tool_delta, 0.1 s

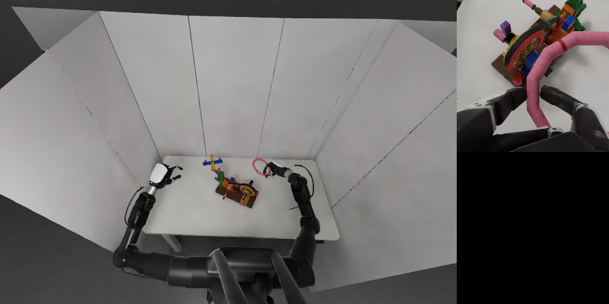R 241 985 638, -58 81 -11, -27 -7 96, 13, tips -7 133 175, -5 167 175, -9 119 109, -35 125 113, -59 129 105. L -249 868 574, 66 58 47, 25 -76 60, 27, tips 8 125 180, 8 175 178, 12 121 112, 39 124 115, 64 129 106. Camera 1200, 1 77 64, 100 -1 0

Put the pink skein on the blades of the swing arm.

R559538509506497489487t500500500m500500500r500500500 L500500500500500500505t500501500i500500500
